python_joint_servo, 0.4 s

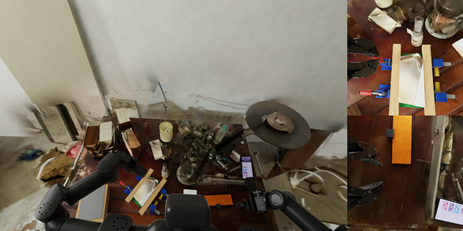R joints -73 -102 85 -133 -124 53 -41, 261 -366 74, 20 3 -98, 14 -99 -1, 39. L joints -63 84 -61 -133 -5 18 -75, 397 280 171, 22 -13 -97, -83 49 -26, 6. Camera -92 34 1226, 68 4 -74, 7 -100 1
right.servo_j([-1.267, -1.784, 1.487, -2.321, -2.173, 0.929, -0.708])
right.gripper.move(0.039)
left.servo_j([-1.091, 1.475, -1.063, -2.328, -0.080, 0.317, -1.315])
left.gripper.move(0.006)

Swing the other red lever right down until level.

right.gripper.move(0.040)
left.servo_j([-1.101, 1.443, -1.059, -2.329, -0.092, 0.343, -1.335])
